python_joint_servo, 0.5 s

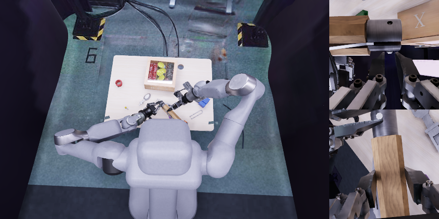R joints 47 65 -127 94 125 -18 -33, 366 -23 95, -24 62 -75, 57 -54 -62, 40. L joints 33 -31 49 -116 137 -1 15, 415 31 112, 65 -65 -39, 73 68 6, 15. Camera -40 0 1374, 30 1 -95, 4 -100 0
right.servo_j([0.825, 1.138, -2.212, 1.648, 2.188, -0.307, -0.567])
right.gripper.move(0.040)
left.servo_j([0.571, -0.534, 0.857, -2.022, 2.399, -0.026, 0.266])
left.gripper.move(0.015)

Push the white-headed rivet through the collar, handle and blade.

right.gripper.move(0.000)
left.servo_j([0.563, -0.540, 0.851, -2.025, 2.391, -0.035, 0.265])
left.gripper.move(0.013)
